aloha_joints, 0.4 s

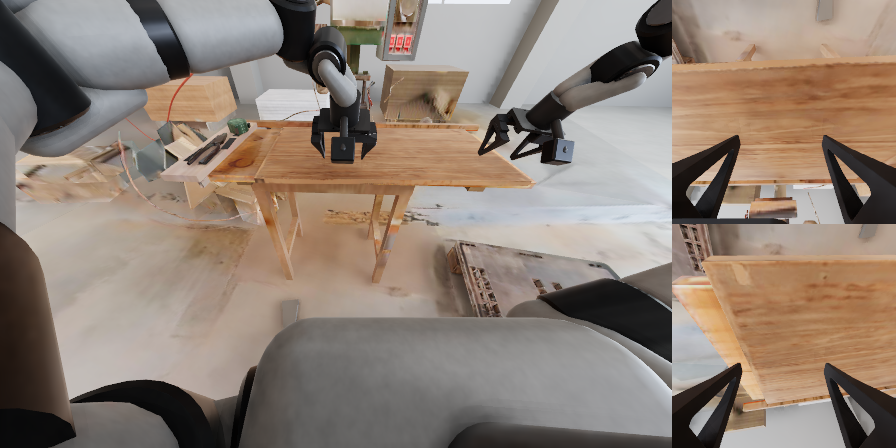R joints 34 132 69 -78 -29 -84 -20, 524 -354 39, 35 13 -93, -1 99 13, 89. L joints -89 41 -61 -96 -18 -45 -77, 504 40 43, 32 -1 -95, 5 100 0, 89. Torso joints 326. Base. Camera 63 58 248, 70 0 -71, 0 -100 1
[-1.559, 0.707, -1.065, -1.669, -0.312, -0.786, -1.351, 0.99, 0.585, 2.309, 1.198, -1.360, -0.512, -1.462, -0.341, 0.99, 0.326, 0.000, 0.000, 0.000]

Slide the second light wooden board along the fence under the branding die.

[-1.537, 0.715, -1.084, -1.699, -0.354, -0.763, -1.324, 0.99, 0.540, 2.270, 1.113, -1.466, -0.546, -1.384, -0.310, 0.99, 0.326, 0.000, 0.000, 0.000]
